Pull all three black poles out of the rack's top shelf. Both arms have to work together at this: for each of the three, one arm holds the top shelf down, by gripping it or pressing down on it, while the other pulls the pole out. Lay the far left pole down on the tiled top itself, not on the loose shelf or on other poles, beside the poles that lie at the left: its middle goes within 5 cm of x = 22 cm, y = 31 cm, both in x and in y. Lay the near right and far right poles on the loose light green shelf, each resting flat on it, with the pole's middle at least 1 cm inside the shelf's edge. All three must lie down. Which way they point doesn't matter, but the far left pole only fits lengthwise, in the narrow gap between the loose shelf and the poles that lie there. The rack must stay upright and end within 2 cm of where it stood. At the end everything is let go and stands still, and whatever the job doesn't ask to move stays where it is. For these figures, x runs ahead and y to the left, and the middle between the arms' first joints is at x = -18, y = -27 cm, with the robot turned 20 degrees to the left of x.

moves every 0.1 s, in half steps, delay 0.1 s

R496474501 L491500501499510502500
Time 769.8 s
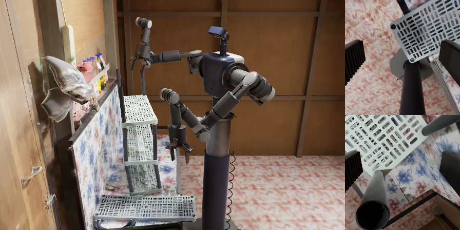C520 R437617772472595486414482549075e453604821 L511689587511599500414509550074e542664621

R487450506 L487504508501520504500
R475426506497504501500e506422525 L478504507500530506500
R464410504493504502500e511410536 L472504507499538508500
R432438512475510504500 L468504507498544510500
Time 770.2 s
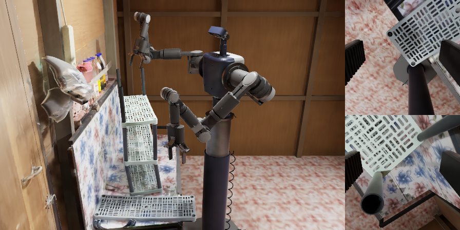C520 R435605771472595484414483548075e454597823 L506688586505600497424506564074e543665620

R407472509457516506500 L464504506498550512500
R409504516458516504500 L464504506498550512500
R421522518463514504500 L464506506498550512500
R436526517470512502500 L463504508500550513500e519510464
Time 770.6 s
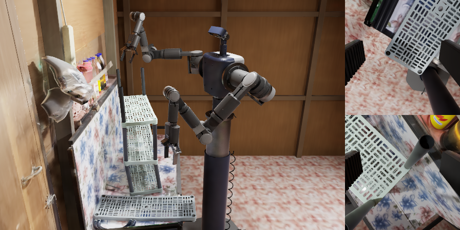C520 R418599770466585460418495558075e455598834 L497688587493600495453501588074e545666616

R450524516477510500500 L462502510500550513500e521510461
R472516513489508500500 L461500507498550516500
R490512511 L460498511500548517500
R495504507 L459494515501546520500
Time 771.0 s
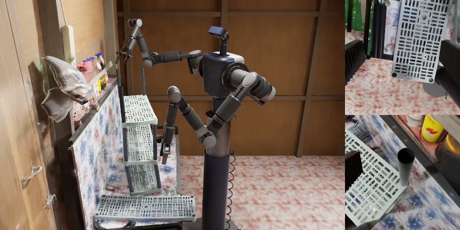C520 R410602771463578449421502561075e456609840 L487687588479598499490499599074e548668610

R495502507 L455490520502546524500
R495502509 L456482522505542527500
R497504508 L454478526509540529500
R498502506 L453470536513536534500
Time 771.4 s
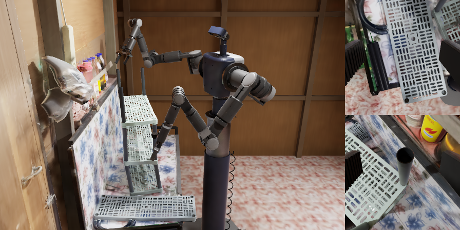C520 R410602771463578450421502562075e457609841 L475683592461591511525499597074e551669607

L453464541516532538500
L456454563525530537500
L467448567524532534500
L482442568525534532500e505502493
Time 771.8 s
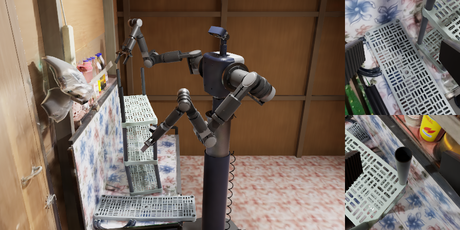C520 R409602772463578450422502562075e457609841 L466673601443575534550499587074e548669614

L490436575527536531500e503500491
L504434578527536527500
L512428585527536525500
L517422595528538523500
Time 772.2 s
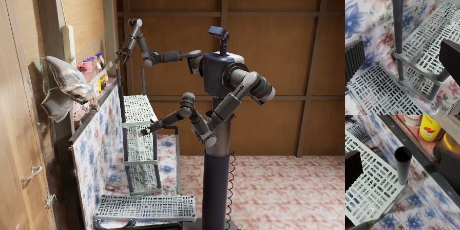C520 R409602772462578450422502562075e457609841 L464658617441552562571498570074e548667614

Re503496510 L518422604529540521500e487490512
Re503496510 L507432615524534517500e488494521
L502446620517530512500
L487462629509524505500
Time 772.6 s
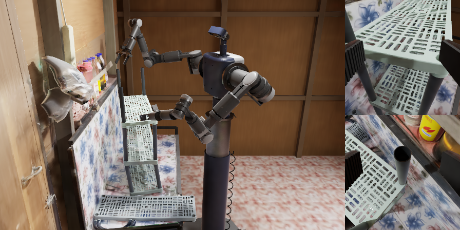C520 R409602772462578450422502562075e457608842 L466642638454530583587499549074e544665618

L473472633504516501500e488496540
L464488636496510499500e494502534
L462510631488506493500
L458510634486504493500
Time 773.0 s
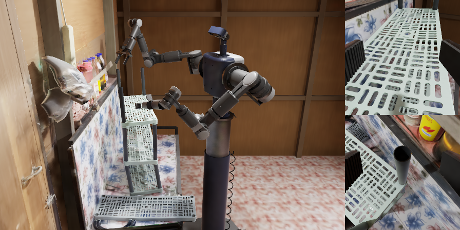C520 R409602772463578450422502562075e457608842 L458636665461530587591500541074e540663626

L456506635488504493500e482482532
L456506633488502491500e482480502
L458514629484502490500
L458512627486504493500
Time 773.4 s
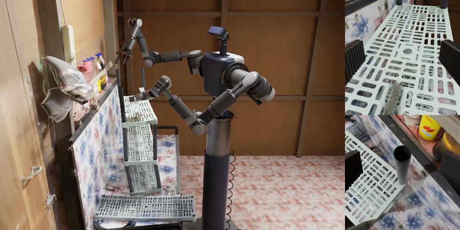C520 R409602772463578450422502562075e457608842 L446638691462540583591498542074e536658632

L460510624488502493500e462446488
L467522603489502494500e471456485
L475532582491504497500
L482536562494502498500
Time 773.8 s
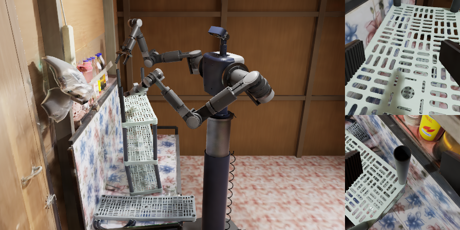C520 R409602772463578450422502562075e457608842 L437640714464548580591498542074e530649631

L488536551e493490495
L500524530e497494490
L504514506
L504506506
